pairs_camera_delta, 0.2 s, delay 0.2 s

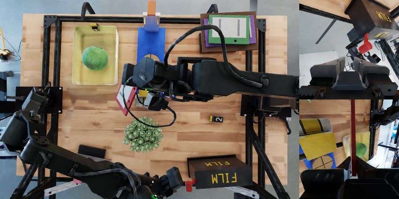R -33 -60 505, -59 -10 80, -79 -12 -60, 7. L 73 306 539, 69 45 57, 70 -62 -35, 15. Camera 737, -2 -3 -100

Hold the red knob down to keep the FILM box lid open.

R: position x=+2 y=+21 z=-13 rotation rx=+2.9 ry=-0.8 rz=-1.9 grip=-7 | L: position x=+6 y=+1 z=-2 rotation rx=-2.6 ry=+0.5 rz=-3.4 grip=-6
